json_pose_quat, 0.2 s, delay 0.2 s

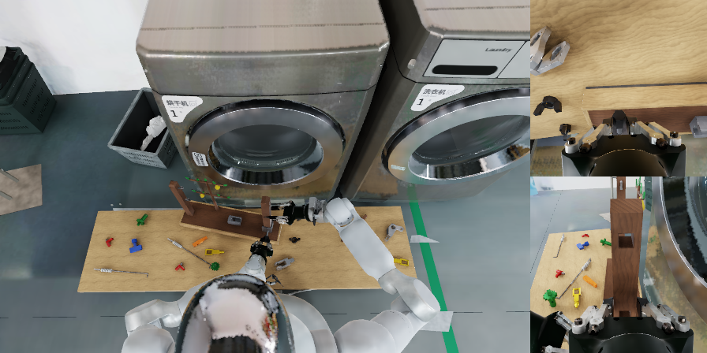R 495 -38 329, 19 86 -48, 98 -22 1, 30. L 440 -29 172, 69 -18 -70, 24 97 -2, 17. Camera 41 -41 1491, 47 1 -88, -3 -100 -2
{"right": {"position": [0.495, -0.038, 0.329], "rotation": [0.318, -0.669, -0.539, -0.401], "gripper": 0.030}, "left": {"position": [0.440, -0.029, 0.172], "rotation": [0.386, 0.108, 0.915, -0.056], "gripper": 0.017}}

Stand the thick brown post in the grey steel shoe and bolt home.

{"right": {"position": [0.494, -0.040, 0.322], "rotation": [0.316, -0.674, -0.538, -0.395], "gripper": 0.000}, "left": {"position": [0.453, -0.029, 0.180], "rotation": [0.392, 0.106, 0.912, -0.055], "gripper": 0.000}}
